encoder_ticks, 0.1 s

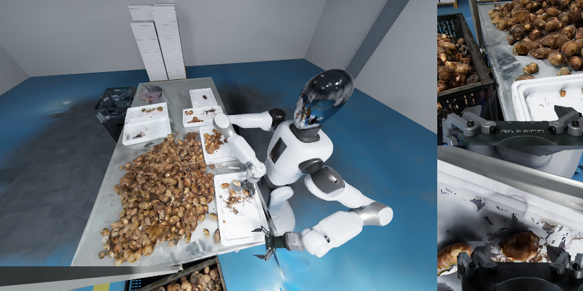R joints -157 -84 88 123 -17 -16 -64, 206 17 37, 7 3 -100, -25 97 1, 81. L joints 128 -72 -73 -137 -28 31 30, 305 331 142, 79 -22 -57, -26 -96 2, 102. Camera 501 427 1052, -14 -66 -74, -98 21 0
267,1093,3048,3452,1857,1869,1318,81,3504,1227,1217,490,1728,2401,2392,102

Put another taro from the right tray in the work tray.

271,1093,3049,3453,1856,1870,1318,81,3504,1227,1217,490,1728,2401,2392,102
